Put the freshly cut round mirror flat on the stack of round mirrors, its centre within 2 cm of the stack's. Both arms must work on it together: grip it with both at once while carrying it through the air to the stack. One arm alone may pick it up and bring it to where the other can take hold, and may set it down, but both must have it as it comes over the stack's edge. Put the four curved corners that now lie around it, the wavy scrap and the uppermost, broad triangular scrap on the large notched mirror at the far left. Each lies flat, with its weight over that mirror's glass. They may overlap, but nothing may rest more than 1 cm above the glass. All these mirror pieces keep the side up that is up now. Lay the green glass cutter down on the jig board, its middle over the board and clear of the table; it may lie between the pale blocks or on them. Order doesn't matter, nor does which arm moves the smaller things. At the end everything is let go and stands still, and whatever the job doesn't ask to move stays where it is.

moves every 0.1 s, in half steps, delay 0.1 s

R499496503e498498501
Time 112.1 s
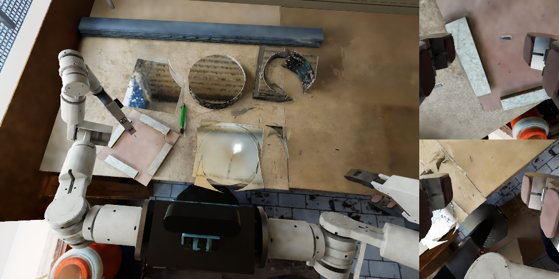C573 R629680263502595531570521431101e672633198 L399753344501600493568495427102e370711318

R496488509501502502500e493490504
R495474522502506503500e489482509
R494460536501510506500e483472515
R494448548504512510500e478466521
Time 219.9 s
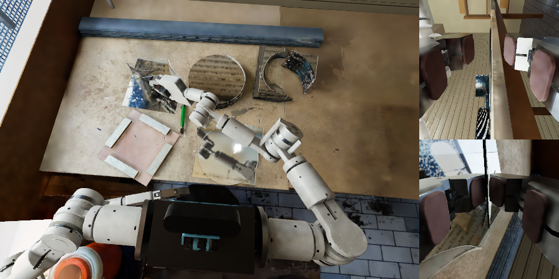C573 R428762403430554547457416532017e568709301 L478775265598499519501600503051e328726193

R500514496
hold
hold
hold
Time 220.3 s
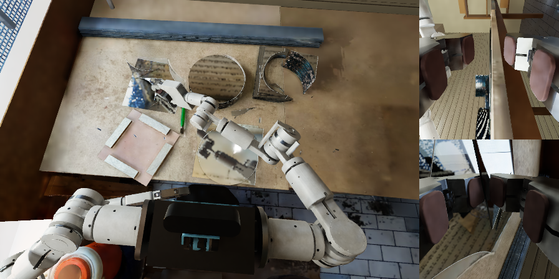C573 R428767402430554547457416533017e568712300 L478775265598499519501600503051e328726193

R500496500500500500515
R500494500500500500515
R500488500500500500523
R500482500500500500523
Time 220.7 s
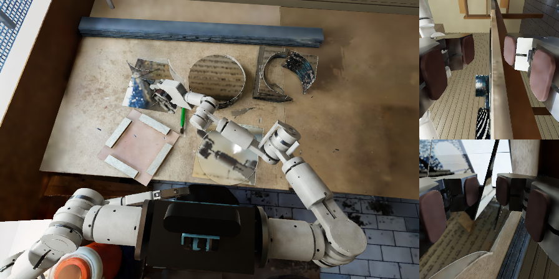C573 R427766402430554547457416533039e568712300 L478775265598499519501600503051e328726193

R509488495497500495500
R520498487495500491500
R522496486495500491500
R522498486495500491500e510468513
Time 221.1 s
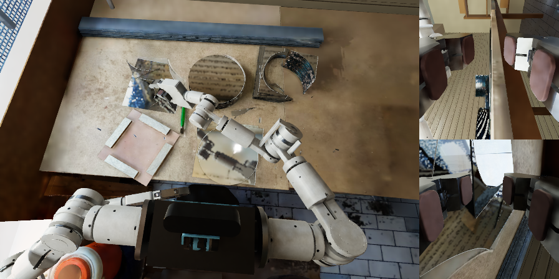C573 R430764400432558545453419535050e568709301 L478775265598499519501600503051e328726193

R523498488495502491500e510464513
R515498493498500492500
R514498492496500493500
R520498487493500493500
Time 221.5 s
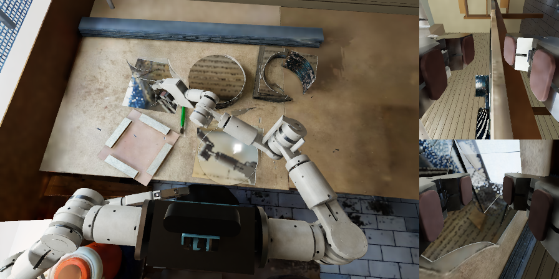C573 R434764398436564543449423538051e570703303 L478775265598499519501600503051e328726193

R522498486495500491500
R522498486495500491500
R522498486495500491500
R514496492497500495500
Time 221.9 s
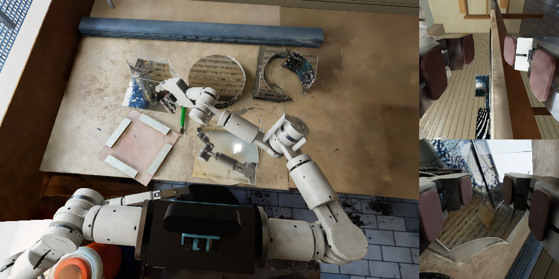C573 R439764395441570540444429542051e569699304 L478775265598499519501600503051e328726193

R514498492496500493500
R519500486495500491500e494466501
R519496486495500491500e497466502
R524498490495500489500
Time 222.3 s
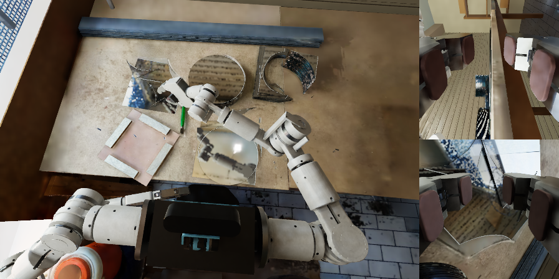C573 R443764392445575537440433545051e569694304 L478775265598499519501600503051e328726193

R522498486495500491500
R513496490497500495500
R509456495
R510414494
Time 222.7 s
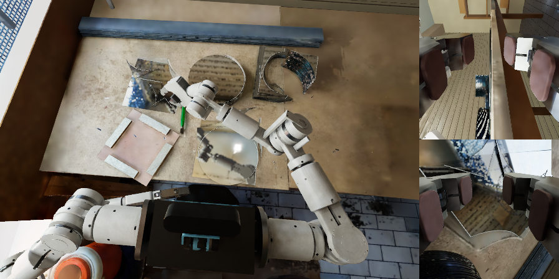C573 R447763389449579535437439547051e567689304 L478775265598499519501600503051e328726193

R510398496
R511400495
R505442497
R501484502
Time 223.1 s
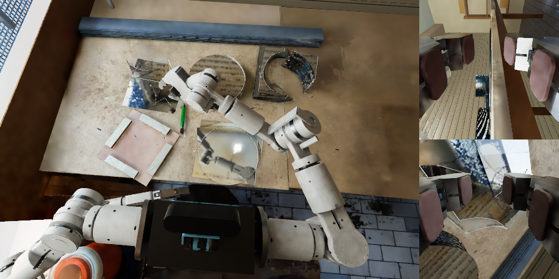C573 R449743388449579535437438547051e568679304 L478775265598499519501600503051e328726193

Re503490501
hold
hold
hold
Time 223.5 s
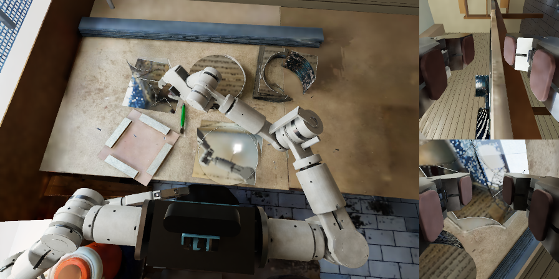C573 R449743387449579535437438547051e569677304 L478775265598499519501600503051e328726193

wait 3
R503496498500496500500e505496501
R518486498503490498500e520488506
R537474496507484493500e542476512
R559466490512476488500e560462515
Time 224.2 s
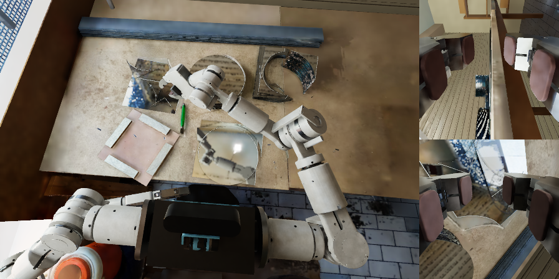C573 R451741387448579533433438542051e573675305 L478775265598499519501600503051e328726193

R580462481514470484500e582452515
R602466468513466483500e598444510
R622472451511460479500e614436503
R644482436511456477500e621430491
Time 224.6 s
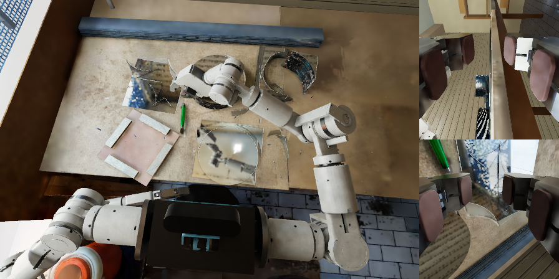C573 R469734379450582527418445517051e591665307 L478775265598499519501600503051e328726193

R659490415509456476500e632428478
R674500394502456476500e632428464
R678508377497456476500e629432450
R676514362495458480500e625440440
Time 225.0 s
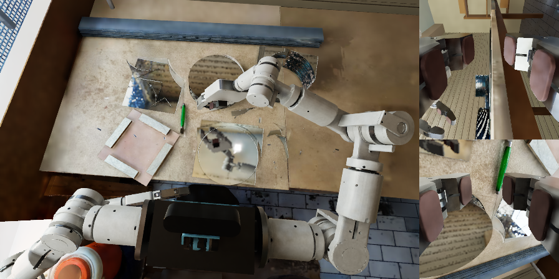C573 R503734356459590513409461483051e618650301 L478775265598499519501600503051e328726193

R669516350491460485500e622452430
R655516344487462487500e608462427
R636512347486466492500e594470428
R611510359486472497500e582480431
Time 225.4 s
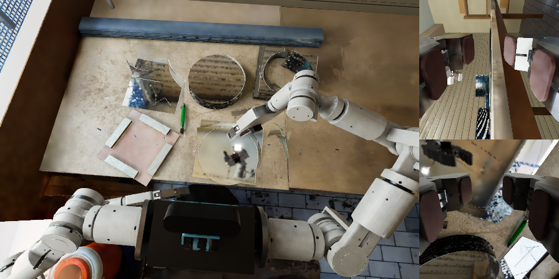C573 R538738322468595494415469458051e641641288 L478775265598499519501600503051e328726193

R587508381489478497500e562488444
R561504411490484499500e542492458
R533502450493492500500e523496476
R511500484e508498490
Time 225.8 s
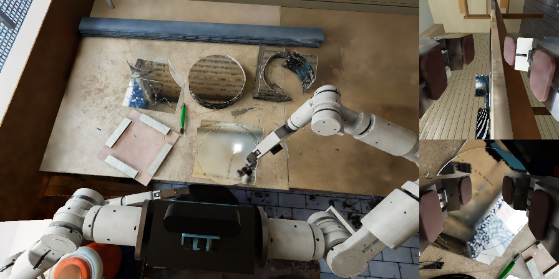C573 R554740299472594480422466448051e654638277 L478775265598499519501600503051e328726193

hold
hold
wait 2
R490506504498500504500
R483514506497500507500
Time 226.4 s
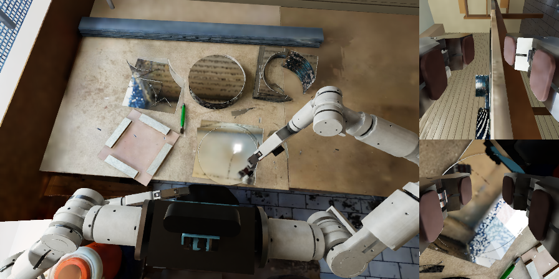C573 R555740298472594480422466447051e655638276 L478775265598499519501600503051e328726193

R480516505495500508500
R477516505495500508500
R478516506494500506500e491504512
R480516505493500507500e490504511
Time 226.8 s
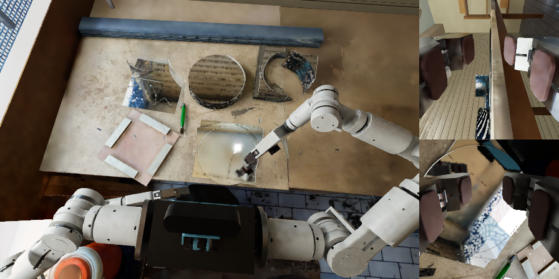C573 R550743299467591477424459449051e655641279 L478775265598499519501600503051e328726193

R481516507494500506500
R481516507495500508500
R479516504495500508500
R479516504494500506500
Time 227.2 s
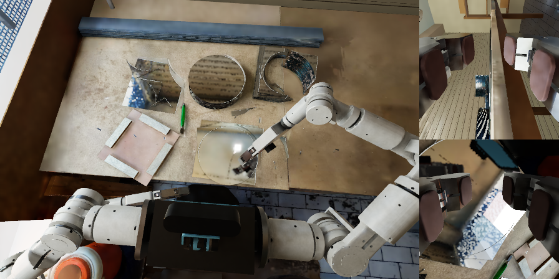C573 R546746300462588473427453450051e653644282 L478775265598499519501600503051e328726193

R478516506494500506500
R478516506495500508500
R477516505495500508500
R480516505494500506500e491512512
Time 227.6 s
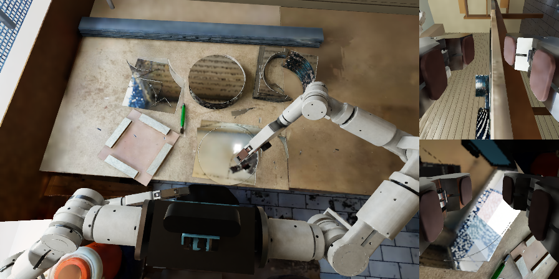C573 R541750302457585470430448452051e653648285 L478775265598499519501600503051e328726193

R480516505493500507500e489512513
R480516505493500507500
R478516506495500508500
R478516506495500508500
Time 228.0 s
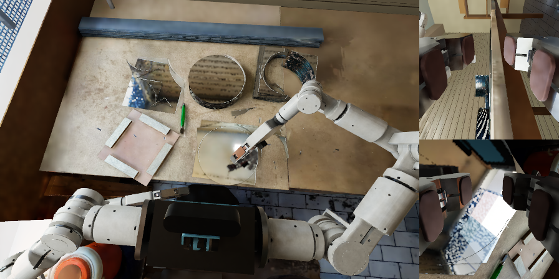C573 R537753304453581466433442454051e651652289 L478775265598499519501600503051e328726193

R480516505494500506500
R477516505494500506500
R477514505495500508500
R480514505495502508500
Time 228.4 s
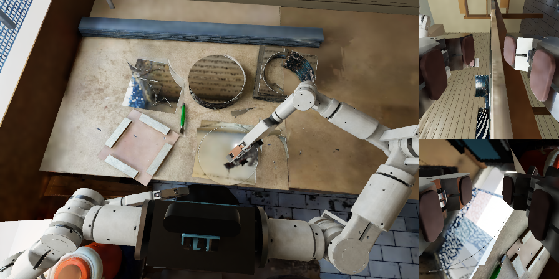C573 R532757305449578463436437456051e649658292 L478775265598499519501600503051e328726193

R480516505494502506500
R478516506493500507500
R475516506494500509500
R477516505495500508500
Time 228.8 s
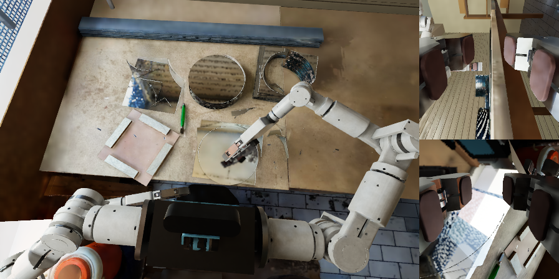C573 R527760307445573460439432459051e648663295 L478775265598499519501600503051e328726193

R477516505495500508500
R480516505494500506500
R489520502
R496526500
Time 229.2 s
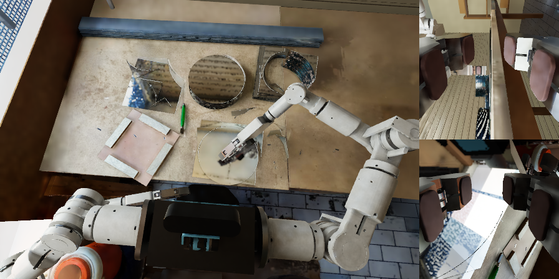C573 R523763308441569458443428462051e646669298 L478775265598499519501600503051e328726193

R500516500
R500512500
R500518500
R504512488
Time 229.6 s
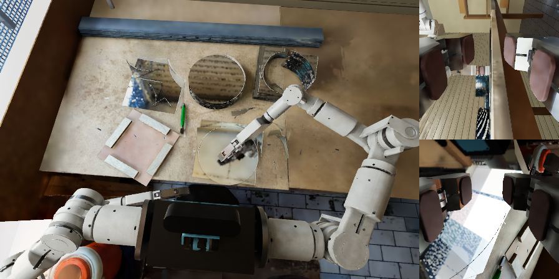C573 R523767307441568457443427462050e645671299 L478775265598499519501600503051e328726193

R509504476
R509502476
R507502477
R505500474
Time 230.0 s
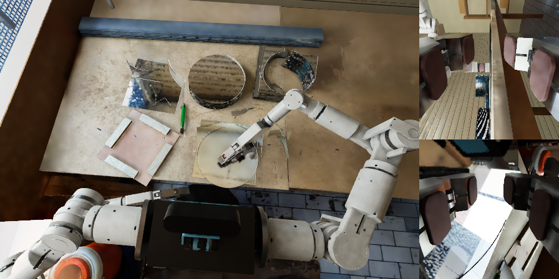C573 R523768304441568458444427462049e648671297 L478775265598499519501600503051e328726193

R504500472
R504500472
R504500472
R503502482
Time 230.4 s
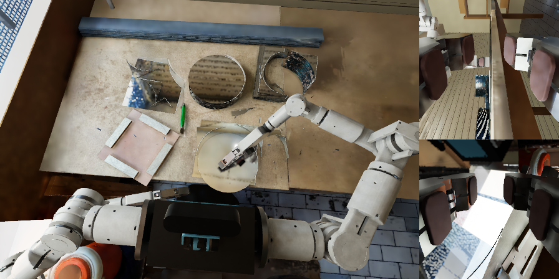C573 R524767298441568458443427462050e651670295 L478775265598499519501600503051e328726193

R503502482
R503500475
R504500472
R502500473
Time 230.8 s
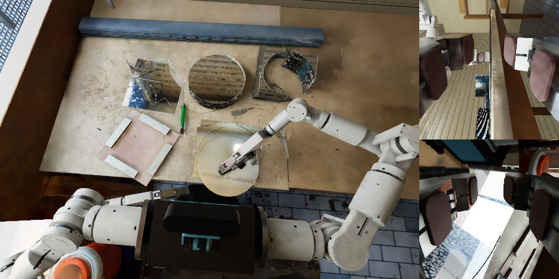C573 R524768293441568458443427462050e653669293 L478775265598499519501600503051e328726193

R501500471
R502500480
R502502480
R502502473
